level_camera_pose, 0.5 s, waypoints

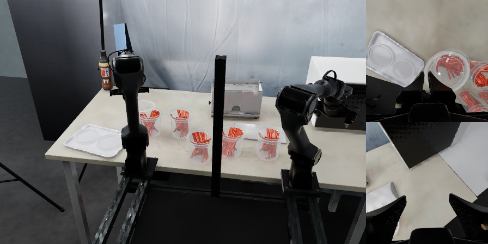R 574 643 1089, 38 81 44, 76 0 -65, 100. L -226 677 1263, -2 100 10, 98 0 21, 10. Camera 836, 0 52 86, 100 0 0
R643661522538581544576500435100 L443669566498600510598500521010

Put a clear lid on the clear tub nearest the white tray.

R644661522538581544576500435100 L453670569501600509599498510000
